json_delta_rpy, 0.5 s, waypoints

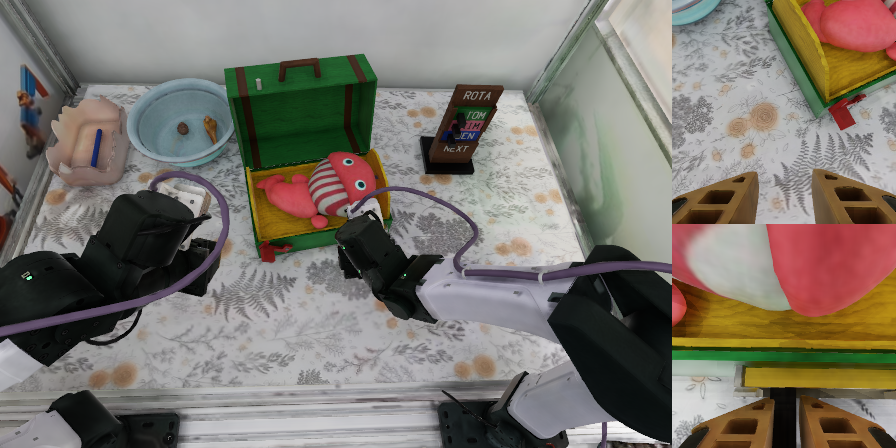R 312 -87 45, 69 14 -71, 20 -98 0, 11. L 242 164 182, 62 -16 -77, -25 -97 0, 26. Camera -5 1 702, 48 -7 -88, -4 -100 6

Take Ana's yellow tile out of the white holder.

{"right": {"position": {"x": -5.2, "y": -8.8, "z": 43.4}, "rotation": {"roll": -1.2, "pitch": -0.2, "yaw": 0.5}, "grip": 0.00}, "left": {"position": {"x": -0.1, "y": 0.1, "z": -0.1}, "grip": 0.29}}
